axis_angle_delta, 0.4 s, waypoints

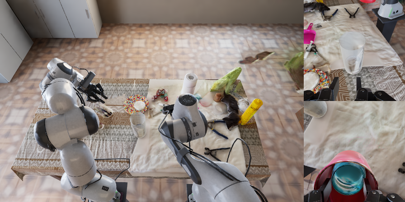R 271 -111 326, 4 3 -100, 31 -95 -2, 53. L 491 322 326, -23 -71 -67, -95 31 0, 31. Camera -153 -9 1253, 57 3 -82, 3 -100 -2

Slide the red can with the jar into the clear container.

right position: 4.5 5.3 0.8; rotation: -0.57 0.75 -0.34 3.6; gripper: 7.5
left position: 0.1 0.0 -0.1; rotation: 0.66 -0.09 0.75 0.1; gripper: 3.0
